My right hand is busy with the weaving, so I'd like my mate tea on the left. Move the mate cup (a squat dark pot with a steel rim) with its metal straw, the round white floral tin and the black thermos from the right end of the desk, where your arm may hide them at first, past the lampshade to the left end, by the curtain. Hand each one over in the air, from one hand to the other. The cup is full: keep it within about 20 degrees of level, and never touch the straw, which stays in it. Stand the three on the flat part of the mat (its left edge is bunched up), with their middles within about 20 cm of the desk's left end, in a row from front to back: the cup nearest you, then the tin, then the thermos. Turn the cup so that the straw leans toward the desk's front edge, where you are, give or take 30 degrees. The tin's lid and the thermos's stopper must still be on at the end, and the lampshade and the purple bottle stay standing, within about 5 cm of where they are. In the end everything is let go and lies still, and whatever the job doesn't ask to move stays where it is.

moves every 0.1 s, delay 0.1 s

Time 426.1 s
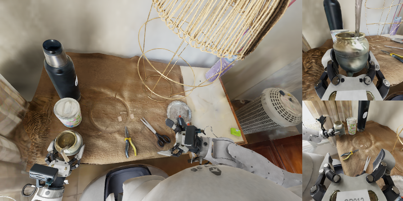C557 R548634292406521527527499596125e678608241 L471656287518477596598499481091e473614172

L498508500
L500508500
L500509500
L499508500
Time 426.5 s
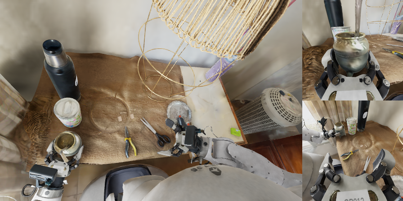C557 R548634292406521527527499596125e678608241 L470659287518477596598500482091e473615174

L499507500500499500490
L500507500
L501506500
L500503501
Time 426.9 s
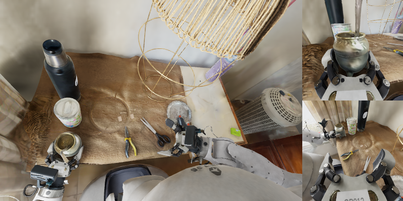C557 R548634292406521527527499596125e678608241 L470662287517477596598499482091e474617175

hold
hold
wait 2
L500501500499500501522
L500501500499500501522
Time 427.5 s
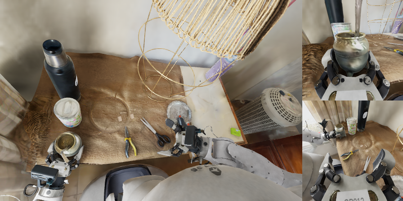C557 R548634292406521527527499596125e678608241 L470662287517477596598499483092e474617176

L500500500500500500519
L499502499
L500502499
hold
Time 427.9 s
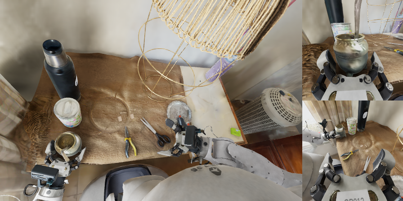C557 R548634292406521527527499596125e678608241 L470662287517477596598500483111e474617176

hold
L499501496
L499501491
L499501479
L498500471
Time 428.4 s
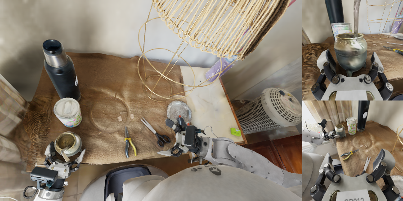C557 R548634292406521527527499596125e678608241 L470662284517477596598500483111e474616174

L498501479
L499500483
L500499482
L500501480
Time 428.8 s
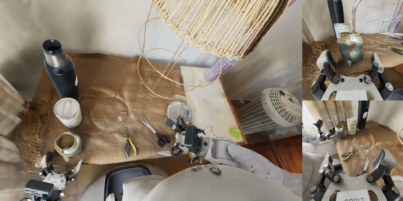C557 R548634292406521527527499596125e678608241 L469662276517477596598499483112e474613171

L500501484
L500501491
L500500493
L500499492
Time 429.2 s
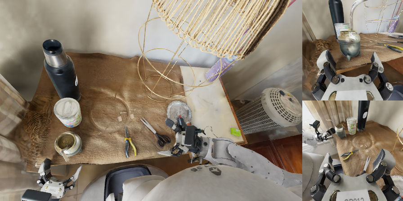C557 R548634292406521527527499596125e678608241 L469662271517477596598499483112e474611168

L500500491
L500500493
L500500493
L500500492
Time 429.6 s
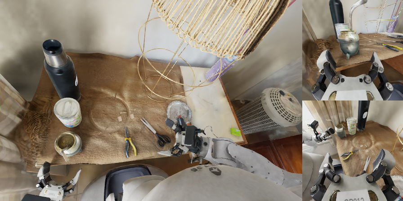C557 R548634292406521527527499596125e678608241 L469662268517477596598499483112e474610167

L499500493
L499500497
hold
hold
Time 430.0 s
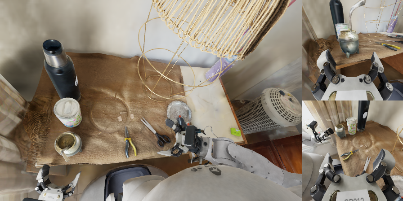C557 R548634292406521527527499596125e678608241 L469662266517477596598499483112e474609166

hold
hold
hold
hold
